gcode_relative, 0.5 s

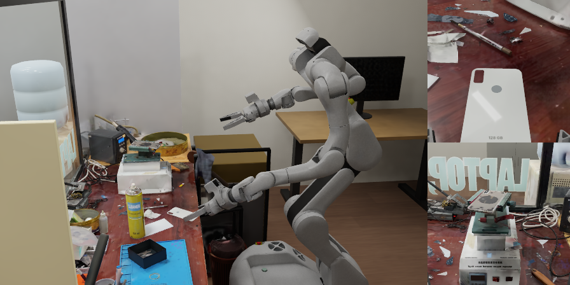R 336 -263 319, 93 -1 -37, 0 -100 2, 119. L 514 91 21, 64 -50 -58, -61 -79 0, 103. Camera 603 1721 949, -10 -93 -34, -99 11 0

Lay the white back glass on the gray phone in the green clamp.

T1 G91 G1 X0.0 Y0.0 Z0.0 A0.0 B0.0 C0.0 S118.7
T2 G91 G1 X0.9 Y-1.2 Z-5.9 A0.0 B0.0 C0.1 S88.4
